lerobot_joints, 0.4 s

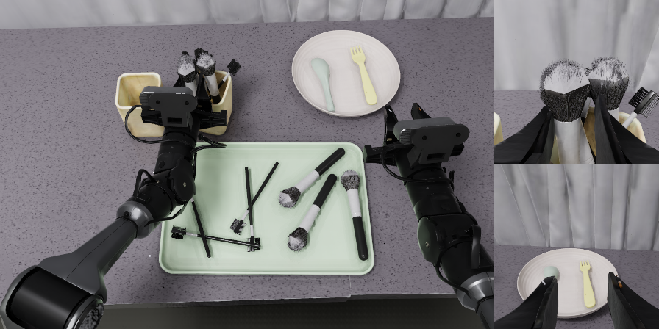R joints 8 83 -53 4 -16 -2, 454 -234 194, 98 11 -16, 11 -99 -2, 36. L joints -25 115 -79 -40 -32 31, 560 109 129, 99 -8 -10, -8 -100 4, 35. Camera 8 -2 857, 47 1 -88, 1 -100 -1
{"right_j1.pos": 7.6, "right_j2.pos": 82.7, "right_j3.pos": -53.5, "right_j4.pos": 4.3, "right_j5.pos": -15.5, "right_j6.pos": -1.7, "right_grip.pos": 36, "left_j1.pos": -25.5, "left_j2.pos": 114.6, "left_j3.pos": -78.9, "left_j4.pos": -40.4, "left_j5.pos": -31.7, "left_j6.pos": 30.9, "left_grip.pos": 35}

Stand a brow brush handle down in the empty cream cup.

{"right_j1.pos": 7.6, "right_j2.pos": 82.7, "right_j3.pos": -53.5, "right_j4.pos": 4.3, "right_j5.pos": -15.5, "right_j6.pos": -1.7, "right_grip.pos": 36, "left_j1.pos": -26.7, "left_j2.pos": 109.2, "left_j3.pos": -70.9, "left_j4.pos": -39.4, "left_j5.pos": -33.5, "left_j6.pos": 28.7, "left_grip.pos": 35}
